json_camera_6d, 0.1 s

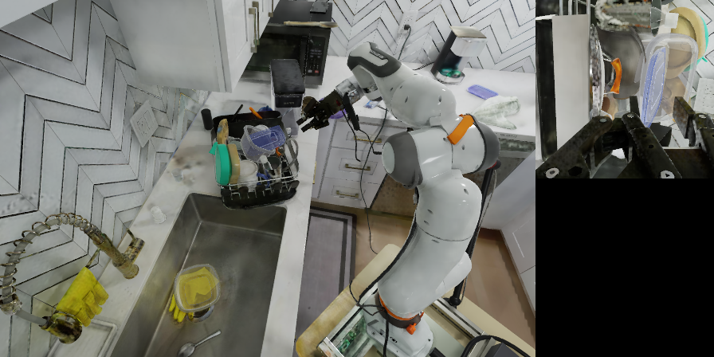R 127 -196 1015, -81 55 20, -50 -46 -73, 37. Camera 872, 0 -65 -76
{"arm": {"position": [0.127, -0.196, 1.015], "rotation": [0.314, 0.693, -0.649, -0.500, -0.460, -0.734], "gripper": 0.037}}

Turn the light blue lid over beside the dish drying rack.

{"arm": {"position": [0.091, -0.206, 1.042], "rotation": [0.282, 0.687, -0.670, -0.440, -0.527, -0.727], "gripper": 0.035}}
